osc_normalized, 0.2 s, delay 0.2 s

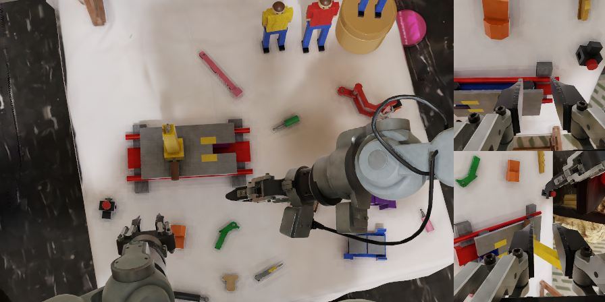R 311 -35 194, 20 68 -70, 9 70 71, 21. L 329 113 92, 53 -9 -84, 14 99 -2, 26. Camera 107 33 1359, 23 -6 -97, -25 -97 0

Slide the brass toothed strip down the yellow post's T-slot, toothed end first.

[0.000, 0.000, 0.000, 0.000, 0.000, 0.000, 0.57, -0.133, 0.119, -0.011, -0.002, 0.112, 0.034, 0.55]
